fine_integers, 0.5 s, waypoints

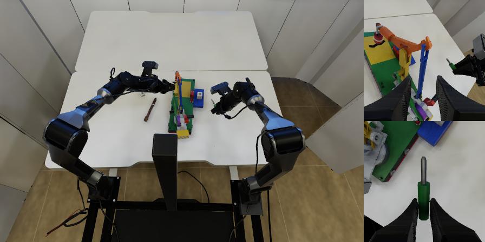R 328 -185 162, 20 25 -95, 55 -83 -10, 13. L 363 40 275, 42 -69 -58, -50 -72 49, 31. Camera -198 -17 968, 50 0 -87, 3 -100 2
32798,-18499,16199,-28134,-8243,-3894,1337,36264,3975,27507,22762,-4326,7979,3070

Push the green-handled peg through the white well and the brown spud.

27650,-10781,25909,-24482,-10771,-6424,29,28069,-2630,30731,20533,-312,5582,2368
